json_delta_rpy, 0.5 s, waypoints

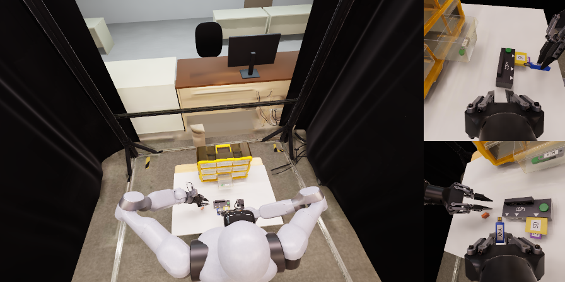R 315 26 87, 35 57 -74, 16 -82 -55, 19. L 403 98 58, 6 -62 -78, -99 -15 4, 26. Camera -80 74 1383, 63 -3 -78, -9 -100 -3

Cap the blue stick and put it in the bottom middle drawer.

{"right": {"position": {"x": -2.6, "y": -10.1, "z": 6.3}, "rotation": {"roll": 8.2, "pitch": -1.8, "yaw": 1.6}, "grip": 0.07}, "left": {"position": {"x": -17.2, "y": 27.3, "z": -5.9}, "rotation": {"roll": 12.6, "pitch": 1.9, "yaw": 11.0}}}
